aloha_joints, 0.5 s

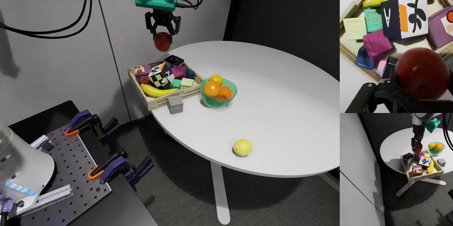R joints 14 25 3 -107 2 133 -15, 613 189 207, 0 4 -100, -51 86 3, 72. Camera 168 -380 504, 45 53 -72, 76 -65 0
[0.245, 0.432, 0.046, -1.868, 0.030, 2.322, -0.256, 0.80]

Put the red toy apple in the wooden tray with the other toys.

[0.313, 0.522, 0.038, -1.795, -0.016, 2.321, -0.154, 0.35]
